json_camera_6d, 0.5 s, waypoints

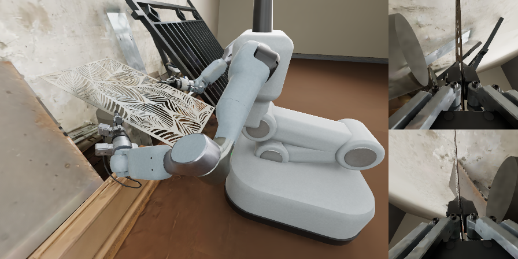R -235 -303 1150, -89 3 -46, -29 73 62, 3. L -362 -81 826, -37 -68 63, 29 -73 -62, 3. Camera 860, 0 -84 -55
{"right": {"position": [-0.235, -0.303, 1.150], "rotation": [-0.360, -0.681, 0.637, -0.294, 0.731, 0.615], "gripper": 0.003}, "left": {"position": [-0.362, -0.081, 0.826], "rotation": [-0.881, 0.048, -0.471, 0.291, -0.730, -0.618], "gripper": 0.003}}

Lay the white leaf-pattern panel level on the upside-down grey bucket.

{"right": {"position": [-0.313, -0.269, 1.214], "rotation": [-0.323, -0.567, 0.758, -0.093, 0.816, 0.571], "gripper": 0.000}, "left": {"position": [-0.441, -0.052, 0.887], "rotation": [-0.883, 0.199, -0.426, 0.094, -0.813, -0.574], "gripper": 0.000}}
